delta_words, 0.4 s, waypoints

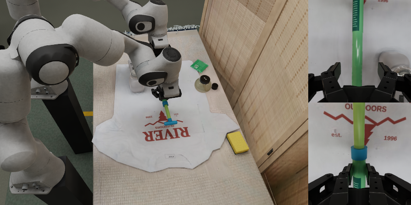R 61 883 696, -3 99 17, -98 0 -20, 23. L 27 837 852, 1 98 -18, -98 -3 -21, 63. Camera 995, 1 80 60, 100 -1 0

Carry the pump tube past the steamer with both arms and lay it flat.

R right 0 tipaway 0 close 23 L right 2 down 53 near 5 tipaway 1 tipright 1 close 1
